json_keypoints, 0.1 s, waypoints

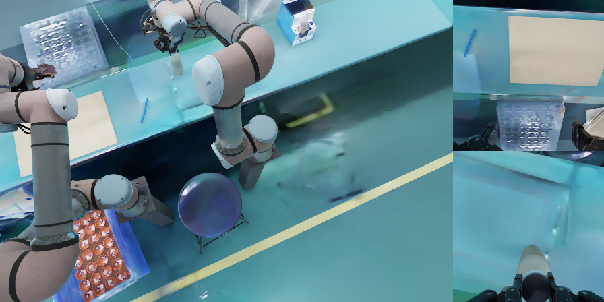R 510 -107 931, -1 0 -100, -17 98 0, 31. L 375 360 1177, 48 1 -88, 0 100 1, 88. Camera -340 4 1962, 30 -13 -95, -40 -92 0
{"right": {"points": [511.7, -106.6, 1050.5, 514.6, -132.2, 930.6, 505.7, -82.0, 930.5]}, "left": {"points": [317.1, 358.9, 1282.0, 374.9, 413.9, 1177.5, 375.4, 306.3, 1176.5]}}

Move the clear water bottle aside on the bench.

{"right": {"points": [511.0, -107.8, 1064.1, 512.8, -117.0, 944.1, 509.3, -97.2, 944.2]}}
